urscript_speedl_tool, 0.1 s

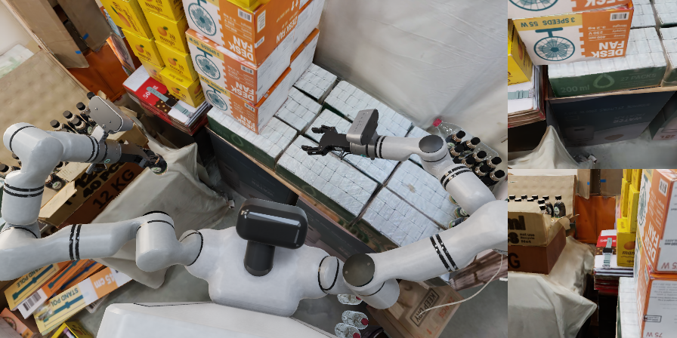R 170 806 433, -71 57 41, 50 0 86, 63. L -282 761 360, 32 88 35, 73 0 -68, 25. Camera 1073, 0 92 39, 100 0 0

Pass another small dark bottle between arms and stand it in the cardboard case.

speedl(in_tool([0.000, 0.000, 0.000, 0.00, 0.00, 0.00]), a=5) # right
rq_move(0) # right
speedl(in_tool([-0.102, -0.068, -0.064, 0.29, 0.01, -0.54]), a=5) # left
rq_move(255) # left
